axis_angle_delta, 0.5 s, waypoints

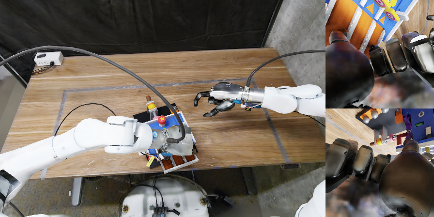R 466 -159 194, -15 62 -77, -80 -53 -27, 42, tips -21 -140 240, -20 -191 241, 3 -143 142, 23 -147 143, 40 -148 124. L 301 -38 192, 29 6 -95, 25 -97 2, 59, tips -50 133 234, -50 203 234, -19 151 138, 1 153 133, 18 163 120. Camera 34 36 875, 55 -5 -83, -10 -100 0

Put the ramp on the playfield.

right position: 0.0 0.0 0.0; rotation: 0.44 -0.88 0.21 0.1; gripper: 4.4; thumb: 0.0 0.0 0.0; index: 0.0 0.1 0.0; middle: 0.0 0.0 0.0; ring: 0.0 0.0 0.0
left position: 0.0 0.5 0.1; rotation: 0.53 0.85 0.00 0.6; gripper: 7.2; thumb: -0.2 -0.5 0.0; index: -0.2 0.6 0.0; middle: 0.0 0.0 0.0
